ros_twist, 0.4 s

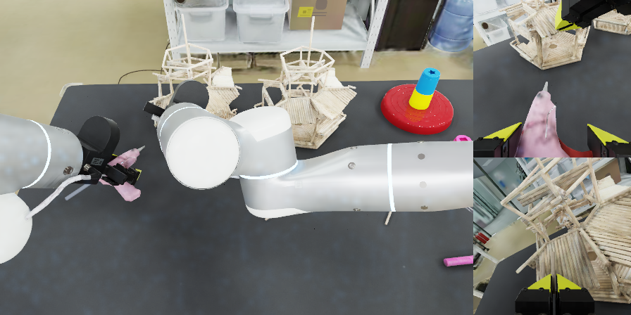R 740 198 114, 81 29 -52, -4 -84 -54, 3. L 621 290 75, 56 -28 -78, -54 -84 -9, 65. Camera 94 41 690, 67 2 -74, 0 -100 -2

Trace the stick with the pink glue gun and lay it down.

right_twist: {linear: {x: 0.000, y: 0.000, z: 0.000}, angular: {x: 0.00, y: 0.00, z: 0.00}}
right_gripper: {position: 0.000}
left_twist: {linear: {x: 0.057, y: 0.012, z: 0.072}, angular: {x: 0.27, y: 0.08, z: -0.50}}
left_gripper: {position: 0.024}
